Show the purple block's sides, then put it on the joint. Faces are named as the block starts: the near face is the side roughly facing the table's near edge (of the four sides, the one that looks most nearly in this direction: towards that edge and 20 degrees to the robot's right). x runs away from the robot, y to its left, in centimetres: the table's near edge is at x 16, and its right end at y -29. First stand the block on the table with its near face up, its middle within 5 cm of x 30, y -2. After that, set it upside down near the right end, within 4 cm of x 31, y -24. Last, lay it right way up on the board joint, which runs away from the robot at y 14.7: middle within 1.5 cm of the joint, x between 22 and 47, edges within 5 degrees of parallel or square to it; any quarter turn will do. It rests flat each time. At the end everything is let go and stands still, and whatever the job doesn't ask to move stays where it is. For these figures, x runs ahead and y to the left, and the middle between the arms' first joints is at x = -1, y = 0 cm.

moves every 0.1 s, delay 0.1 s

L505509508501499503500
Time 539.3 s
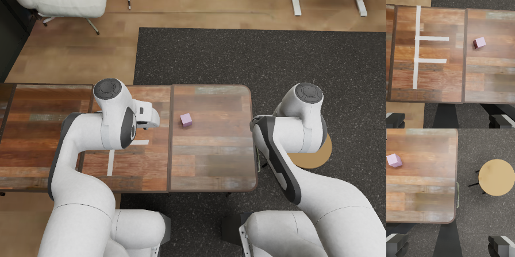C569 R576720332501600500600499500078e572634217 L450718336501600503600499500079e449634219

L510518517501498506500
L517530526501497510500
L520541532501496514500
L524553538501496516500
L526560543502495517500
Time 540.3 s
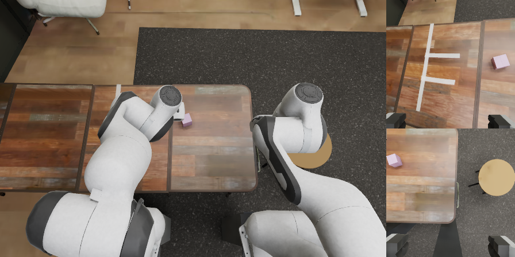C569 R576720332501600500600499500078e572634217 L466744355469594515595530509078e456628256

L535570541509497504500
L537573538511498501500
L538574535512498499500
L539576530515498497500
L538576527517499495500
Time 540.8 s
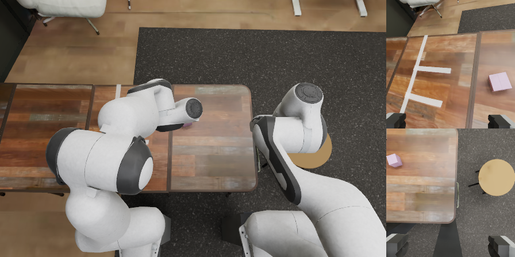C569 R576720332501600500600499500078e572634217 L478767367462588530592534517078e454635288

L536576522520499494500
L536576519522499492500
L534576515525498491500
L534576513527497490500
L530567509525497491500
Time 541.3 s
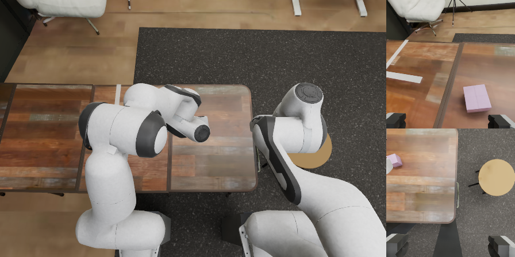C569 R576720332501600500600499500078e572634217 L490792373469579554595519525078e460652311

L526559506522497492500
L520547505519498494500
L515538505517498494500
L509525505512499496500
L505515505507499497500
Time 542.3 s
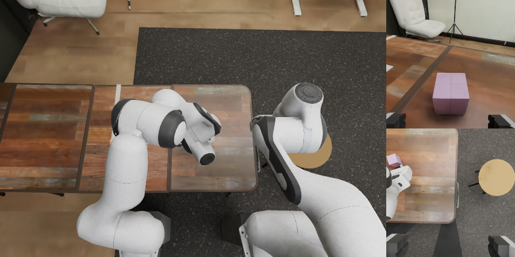C569 R576720332501600500600499500078e572634217 L499813374474562574594502533078e471671322

L500504502
L500504502
L501504502
L501504501
L501504500
L501504500
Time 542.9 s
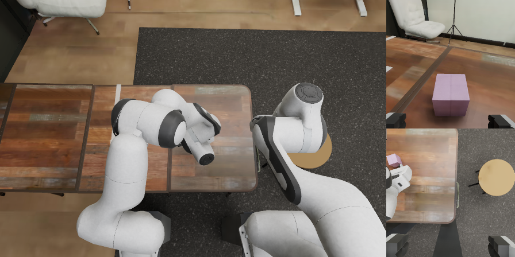C569 R576720332501600500600499500078e572634217 L499813374474562574595501532078e471671322

L501504500
L501504500
L501503500
L501502500
hold
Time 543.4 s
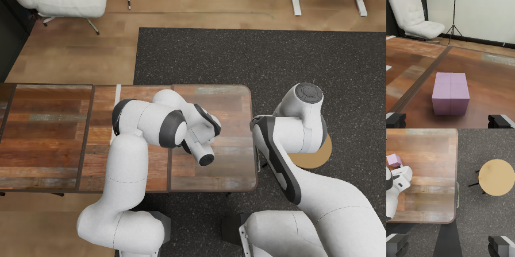C569 R576720332501600500600499500078e572634217 L499813374474561575595501532078e471672322

hold
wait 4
L497506511
L494512522
L491519531
L489526534
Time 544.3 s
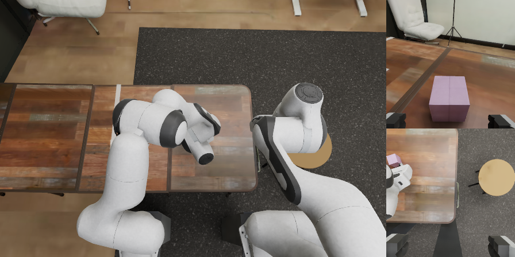C569 R576720332501600500600499500078e572634217 L498814378474560576595500532078e471674323

L490528531497499499500
L492527527496499499500
L495520519496500499500
L498513513497501500500
L499506507497501500465
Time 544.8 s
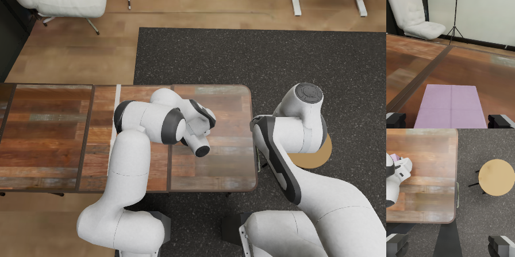C569 R576720332501600500600499500078e572634217 L495822387474560576594499533078e470682327

L500503503497501501465
L501501502497501501479
L500500501497501501495
L500500501497501500495
L500500501497501500495
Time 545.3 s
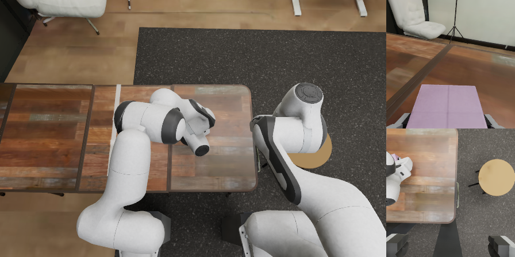C569 R576720332501600500600499500078e572634217 L495823388474559576594499533049e470684328

L500488501497501500460
L500477501497501500490
L502472495490499498490
L504469489483496495490
L504469480477493493490
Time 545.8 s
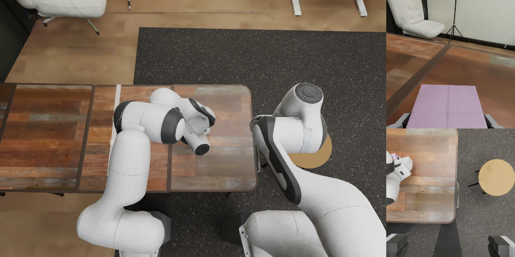C569 R576720332501600500600499500078e572634217 L496822388475562574594499533049e469682327

L504470474475492492490
L504474467474492491490
L506478462475492490490
L508481458475492489490
L510482456476492489490
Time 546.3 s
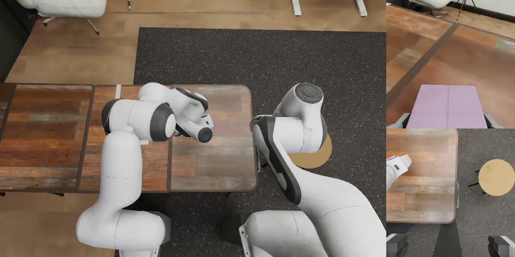C569 R576720332501600500600499500078e572634217 L499817380476583550590499543049e462675326

L511482454476493488490
L512482453476493487490
L512482452477493486490
L512483453478493486490
L512484453478492485490
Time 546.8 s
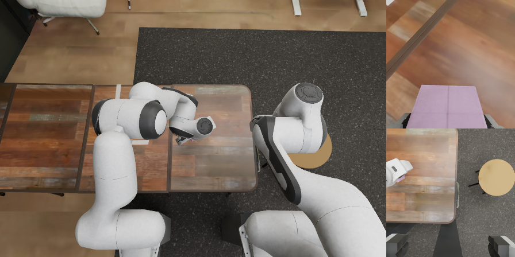C569 R576720332501600500600499500078e572634217 L505817365486597521585501553049e456673326

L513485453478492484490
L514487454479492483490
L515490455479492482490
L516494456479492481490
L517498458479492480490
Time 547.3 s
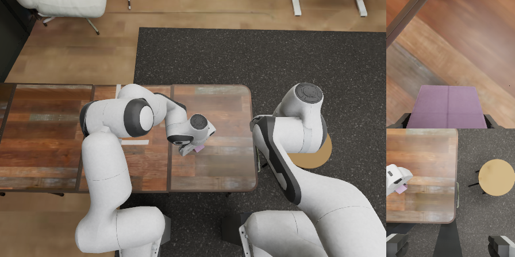C569 R576720332501600500600499500078e572634217 L509815348501600495579502562049e446674326

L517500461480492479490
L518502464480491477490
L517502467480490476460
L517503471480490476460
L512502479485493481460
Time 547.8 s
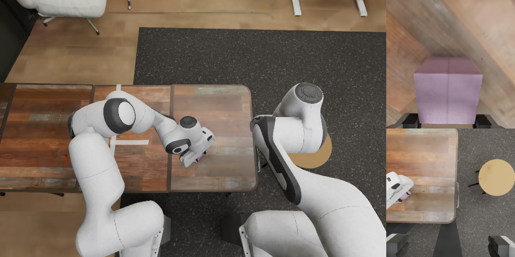C569 R576720332501600500600499500078e572634217 L514817334523593472573503569047e433683328

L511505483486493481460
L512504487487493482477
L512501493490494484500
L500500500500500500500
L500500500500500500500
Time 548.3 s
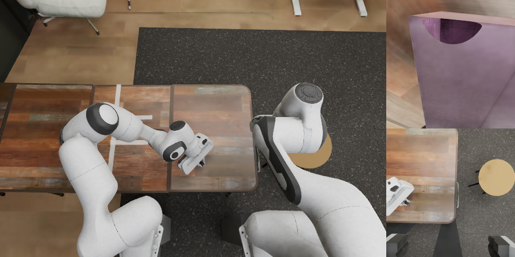C569 R576720332501600500600499500078e572634217 L516821326540583460568503574000e419697328

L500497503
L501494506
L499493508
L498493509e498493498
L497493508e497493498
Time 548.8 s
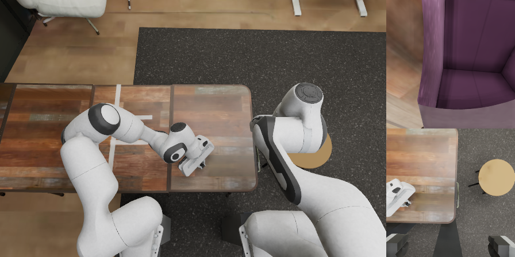C569 R576720332501600500600499500078e572634217 L516823324539583459569504573000e420699328

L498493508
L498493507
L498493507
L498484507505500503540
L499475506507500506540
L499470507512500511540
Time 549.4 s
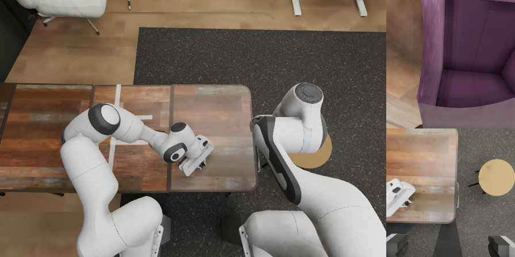C569 R576720332501600500600499500078e572634217 L517823324538583460568504573019e422698329

L499465507517501515540
L497466507520503519533
L495468508522503521520
L495469511523503521500
L495470513523503520500
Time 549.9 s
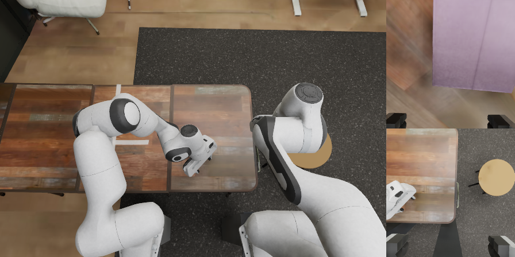C569 R576720332501600500600499500078e572634217 L517818325522594474568505573077e440682329

L495472514522503518500
L495475513521502517500e568449461
L494478512520501517500e557458462
L493481511519501517500
L495482511519501517500
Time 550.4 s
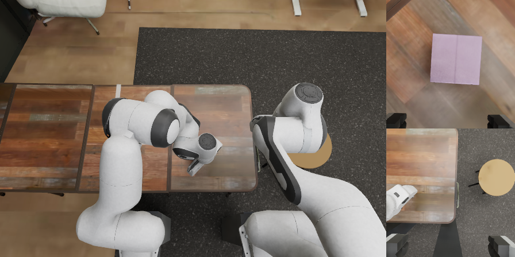C569 R576720332501600500600499500078e572634217 L516815329497600499569503572077e468666320

L497483512519502517500
L497485513520502517500
L498486513520502516500
L498488513520501516500
L498488512519501516500
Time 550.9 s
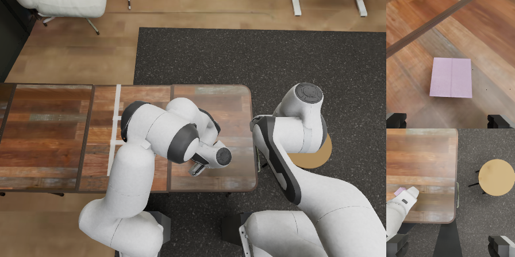C569 R576720332501600500600499500078e572634217 L514813332473594523570503571077e481662312

L498489511519501516500
L498491510518502515500
L498495509518502515500
L498499508518501515500
L499502505512501511500
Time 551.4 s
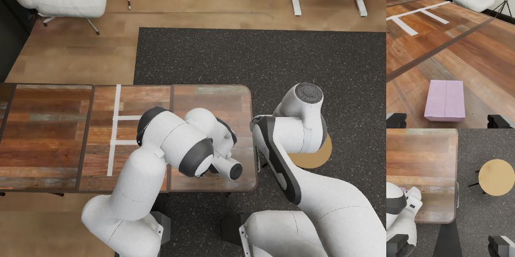C569 R576720332501600500600499500078e572634217 L513810336454577545571500571077e491662306

L501505502506500506500
L501505501
L499503502
L498501502
hold
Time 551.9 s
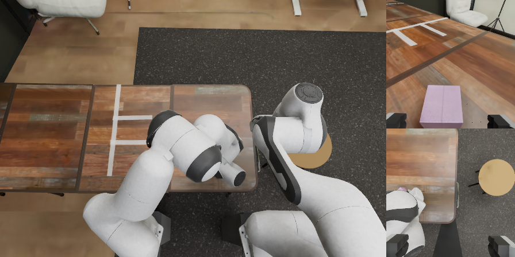C569 R576720332501600500600499500078e572634217 L513811337450569552572499570077e496665304

hold
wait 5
L501500498
L501500498
L501500498
hold
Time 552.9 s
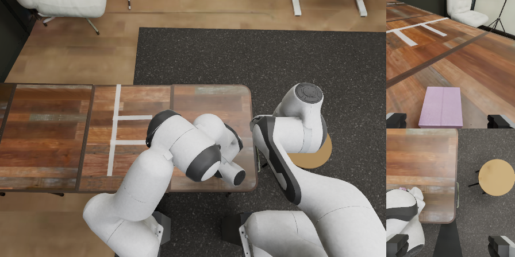C569 R576720332501600500600499500078e572634217 L512811337450569552571499570077e496666304

hold
L494513502498500500500
L487526505497500499500
L481538508496500499500
L480539513
L483536516
L490526514
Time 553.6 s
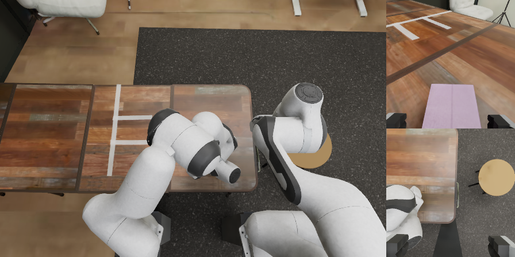C569 R576720332501600500600499500078e572634217 L507819338448571548570503571077e496670308

L496516511502502498500
L501507508502502498466
L503502506503503498466
L502501505502503498481
L501501504502503498495
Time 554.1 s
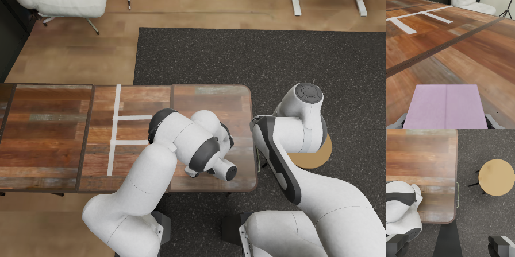C569 R576720332501600500600499500078e572634217 L505824340448571547569503572049e496675311

L501501504502503499495
L501501504502503499495
L501487504502503499460
L501473504502503499490
L504469499502499499490
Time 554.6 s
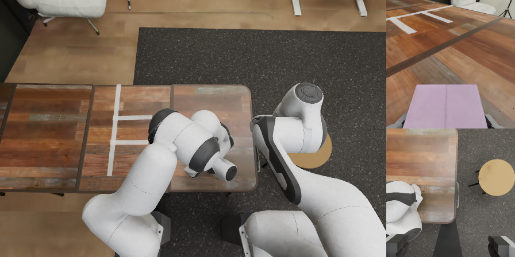C569 R576720332501600500600499500078e572634217 L505824340448572547569503572049e496675311

L507466494502495499490
L511470484502492500490
L513475479501490501490
L513483475501490501490
L514490475501490502490
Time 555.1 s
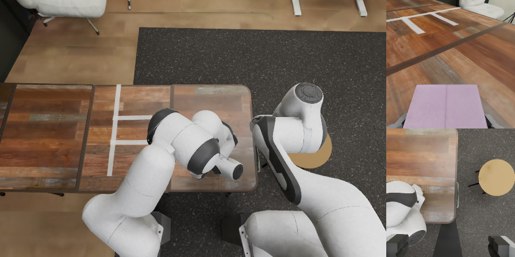C569 R576720332501600500600499500078e572634217 L510819336445573542562501579049e496672309

L509491484502493502490
L508498489503493502490
L507503492503493501490
L506506493503493501490
L505510495503495502490
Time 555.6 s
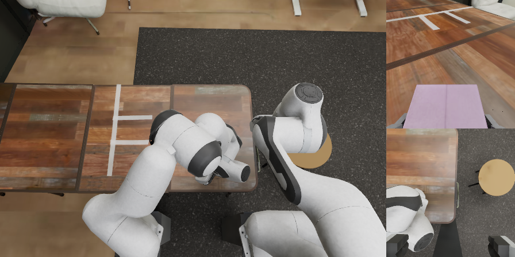C569 R576720332501600500600499500078e572634217 L514819330441573535553502585049e497672308

L503511498503497502490
L502509499503498502490
L501508500503499502490
L501507501503500502490
L501506501503500502490
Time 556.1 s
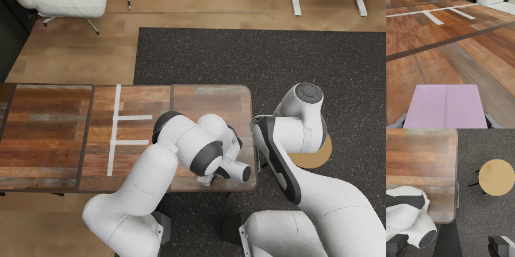C569 R576720332501600500600499500078e572634217 L515822329440573533550503586049e498676309

L501505502503500502490
L500505502504500502490
L500505502504500502490
L500503503504500501490
L500503502503501501490
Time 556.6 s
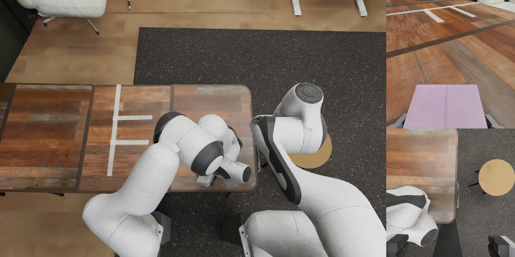C569 R576720332501600500600499500078e572634217 L515824328439573532550503587049e499677309

L500503502503501501490
L500503502503501501490
L500503502503501501490
L500503502503501501490
L500503502503501501490
L500503503503500501490
L500503503
L500503503
L500503502
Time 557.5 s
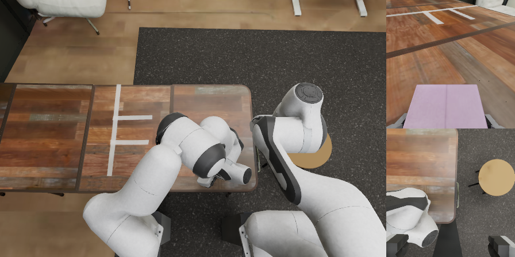C569 R576720332501600500600499500078e572634217 L515824328439571535551502586049e500678308

L500503502
L500503502
L500502501500500500530
L500500499500500500530
L500500499500500500529
L500499499500500500509
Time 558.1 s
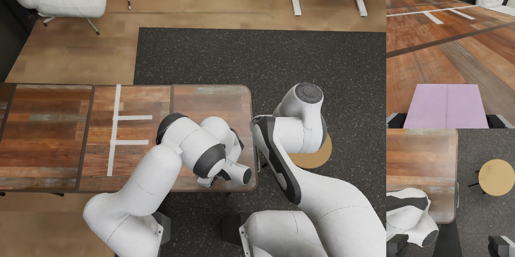C569 R576720332501600500600499500078e572634217 L515825328439571535551502586074e501678308

L509487494
L518475489
L526464485
L530454483
L521458489
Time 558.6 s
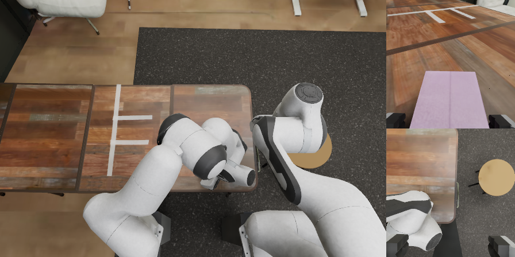C569 R576720332501600500600499500078e572634217 L520822325439571534550501587079e501677307

L510467495
L500477499
L493483499
L492485499
L492485499
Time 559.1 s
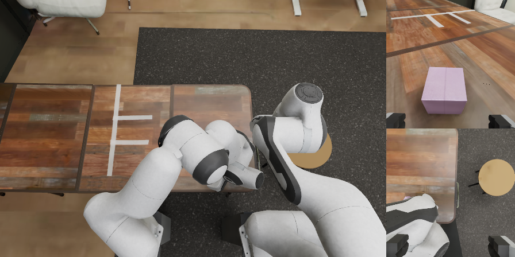C569 R576720332501600500600499500078e572634217 L526817323440571536550499586079e502673304

L492485499
L492485499
L492485499
L493486499
L495488500
L498492500
L499496499
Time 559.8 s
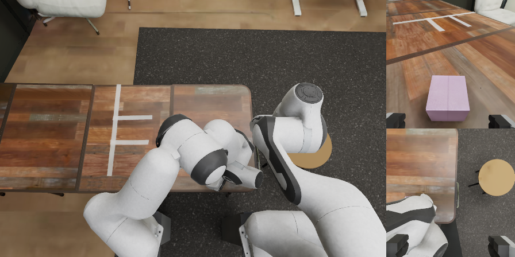C569 R576720332501600500600499500078e572634217 L524814323438571535551501586079e501671303

L500499498
hold
hold
hold
hold
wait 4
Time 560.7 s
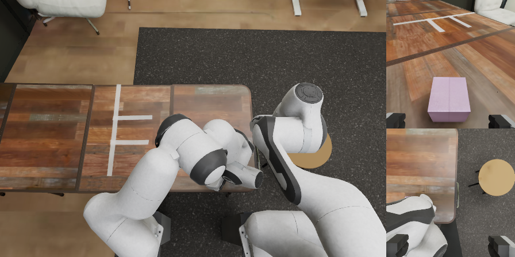C569 R576720332501600500600499500078e572634217 L524813323439571535551502586079e501670303

hold
L491511505500499499500
L482522510
L474532515
L479531514
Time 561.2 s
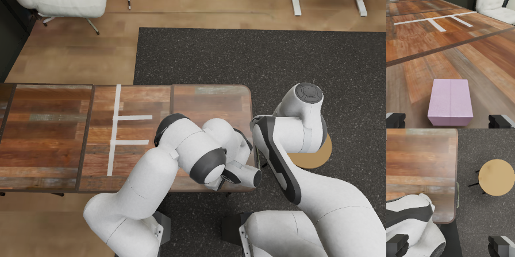C569 R576720332501600500600499500078e572634217 L521814324438571533549502587079e500670304

L482533512
L486533510
L492529509503501499500
L496525508503501499500
L501521507504501499464
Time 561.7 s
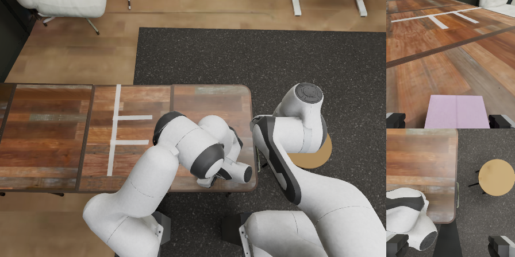C569 R576720332501600500600499500078e572634217 L513820327437571531548504588079e499673307

L504518507504502499464
L505517507504502499481
L504516507504502499495
L504516507504502499495
L504516507504502499495
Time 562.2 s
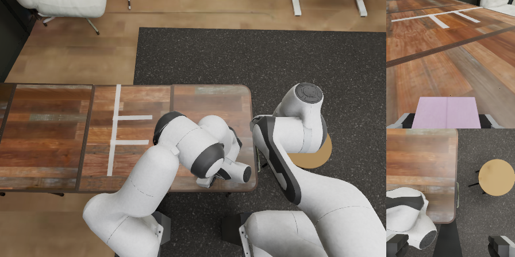C569 R576720332501600500600499500078e572634217 L513821327437571531548504588049e499674307

L504502507503502499460
L504487507503502499490
L510483507500500491490
L515479506496499484490
L520480505492498479490
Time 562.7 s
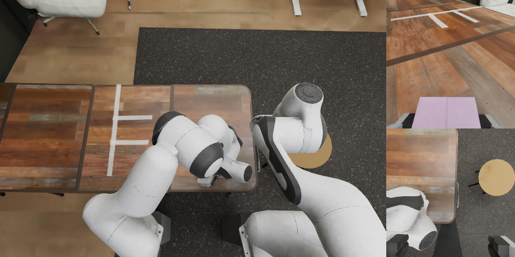C569 R576720332501600500600499500078e572634217 L515819327440574530547503588049e497672308

L520482505490497477490
L523487504489497476490
L527491502489497476490
L531495499489496477490
L535497498489496477490
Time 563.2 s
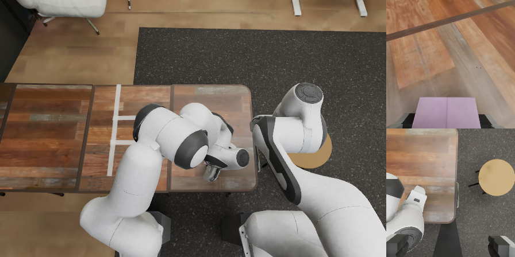C569 R576720332501600500600499500078e572634217 L525813329465592516544500590049e486665311

L538499498489496477490
L541502498489496476490
L541506498488496476490e490521519
L542511498488496476490e491529522
L543516498488496476490
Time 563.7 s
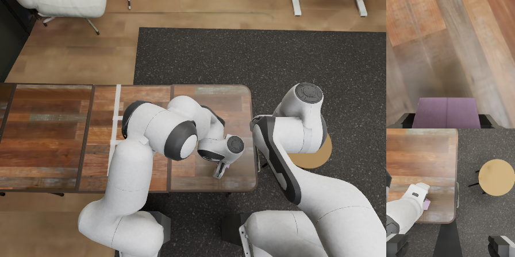C569 R576720332501600500600499500078e572634217 L539809329496600503539499592049e479665315

L546520499488496476490
L548522501488495475490
L548524502488495474490
L546526502488495473490
L544527501488495473490
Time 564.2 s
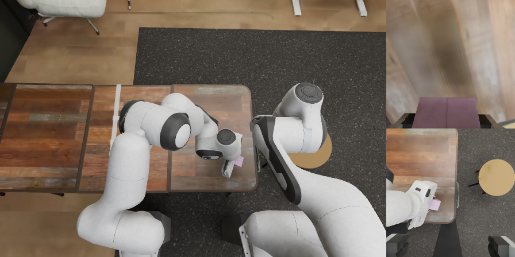C569 R576720332501600500600499500078e572634217 L554809329527596491534499594049e474675323

L541529501489495473490
L539529501489495472490
L534531500490495472490
L530532500491495474490e462598516
L523530499493496479490
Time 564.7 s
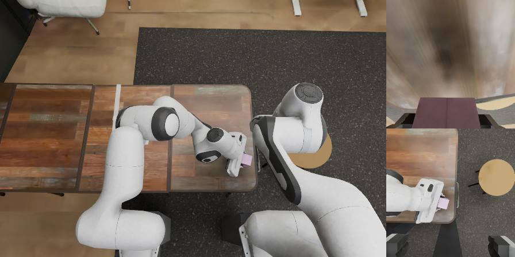C569 R576720332501600500600499500078e572634217 L566813330556581483530499595049e465696332

L516529498495497486490
L512527497496498492490
L510522496498499496490
L509519496e504525498
L508519495
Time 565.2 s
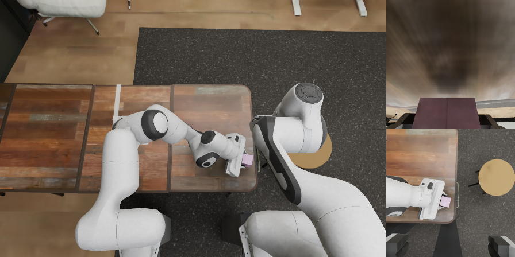C569 R576720332501600500600499500078e572634217 L569819330568571481526501597049e457713334

L507520495
L507522494
L507523493
L507525492
L507523492
